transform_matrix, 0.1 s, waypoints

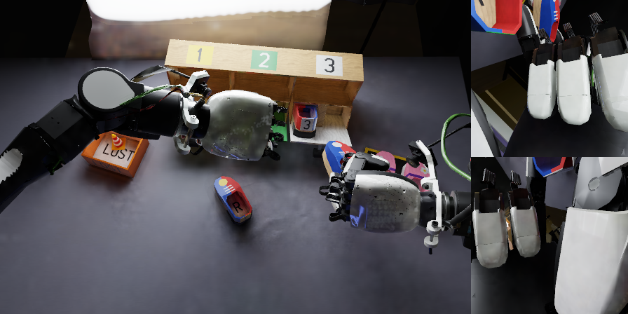R 393 -140 147, 26 15 -95, 9 -99 -13, 38, tips 39 103 69, 43 40 74, 22 73 5, 37 71 -9, 48 71 -25. L 457 43 183, -11 -8 -99, -15 -99 9, 37, tips 44 -103 71, 44 -39 74, 22 -72 11, 34 -72 -3, 47 -70 -18. Camera 173 51 726, 40 1 -92, 2 -100 0
right matrix: 0.963 0.088 0.256 0.393 0.050 -0.987 0.150 -0.140 0.266 -0.132 -0.955 0.147; gripper: 0.038; thumb: 0.039 0.103 0.069; index: 0.043 0.040 0.074; middle: 0.022 0.073 0.005; ring: 0.037 0.071 -0.009; little: 0.048 0.071 -0.025
left matrix: 0.984 -0.145 -0.108 0.457 -0.154 -0.985 -0.076 0.043 -0.095 0.091 -0.991 0.183; gripper: 0.037; thumb: 0.044 -0.103 0.071; index: 0.044 -0.039 0.074; middle: 0.022 -0.072 0.011; ring: 0.034 -0.072 -0.003; little: 0.047 -0.070 -0.018

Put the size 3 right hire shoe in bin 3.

right matrix: 0.977 0.044 0.207 0.431 0.014 -0.990 0.141 -0.141 0.211 -0.134 -0.968 0.167; gripper: 0.020
left matrix: 0.984 -0.144 -0.102 0.468 -0.153 -0.984 -0.088 -0.007 -0.088 0.103 -0.991 0.173; gripper: 0.020
